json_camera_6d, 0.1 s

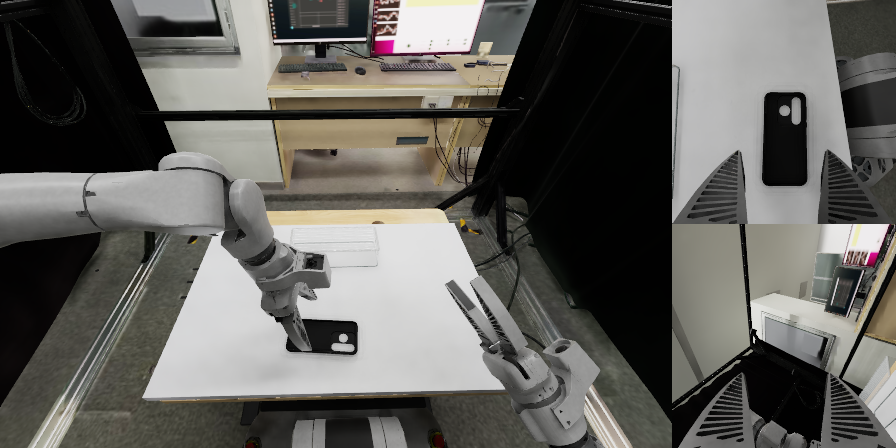R 220 107 463, -49 -83 24, 6 24 97, 103. L -59 211 592, 25 70 67, -5 70 -71, 103. Base. Camera 641, 0 -71 -70
{"right": {"position": [0.220, 0.107, 0.463], "rotation": [0.867, -0.494, 0.068, 0.064, 0.245, 0.968], "gripper": 0.103}, "left": {"position": [-0.059, 0.211, 0.592], "rotation": [0.966, -0.144, -0.214, -0.052, 0.703, -0.710], "gripper": 0.103}, "base": [0.000, 0.000, 0.000]}

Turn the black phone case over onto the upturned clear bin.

{"right": {"position": [0.220, 0.107, 0.463], "rotation": [0.867, -0.494, 0.068, 0.064, 0.245, 0.967], "gripper": 0.104}, "left": {"position": [-0.060, 0.218, 0.590], "rotation": [0.967, -0.145, -0.210, -0.052, 0.695, -0.717], "gripper": 0.104}, "base": [0.000, 0.000, 0.000]}
